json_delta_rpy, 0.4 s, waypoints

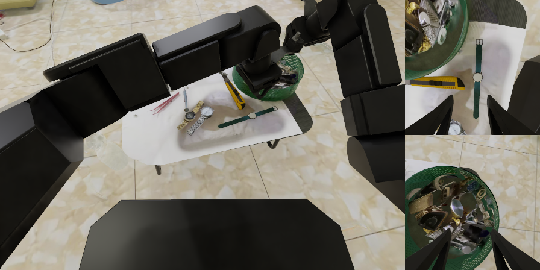R 713 -243 131, 51 11 -85, 31 -95 7, 52. L 558 -115 107, 9 -25 -96, -93 -36 1, 44. Base. Camera 218 26 462, 49 0 -87, 0 -100 -1

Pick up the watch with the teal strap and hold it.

{"right": {"position": {"x": -0.1, "y": -0.2, "z": -0.1}, "rotation": {"roll": 0.0, "pitch": -0.1, "yaw": 0.0}}, "base": {"forward": 19.2, "left": 5.9, "turn_left": -0.6}}
